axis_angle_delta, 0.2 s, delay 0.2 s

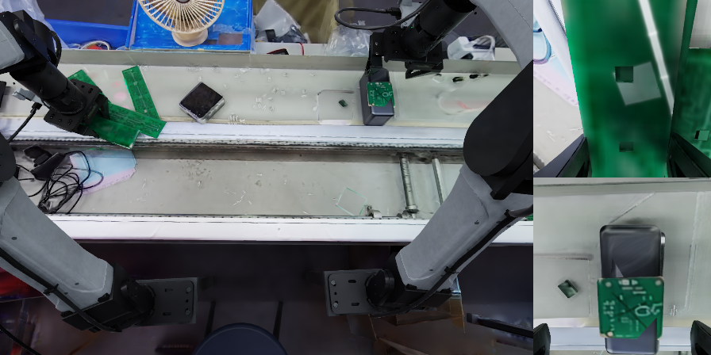R 434 -282 223, 15 4 -99, -6 -100 -5, 87. L 374 357 133, 1 -1 -100, 93 -37 1, 47. Camera 57 5 682, 31 -4 -95, -4 -100 3

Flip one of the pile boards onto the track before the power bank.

right position: -2.3 6.1 2.8; rotation: 0.86 -0.43 -0.29 20.6; gripper: 8.8
left position: 1.9 1.7 1.8; rotation: -0.05 -0.72 -0.70 3.0; gripper: 4.2
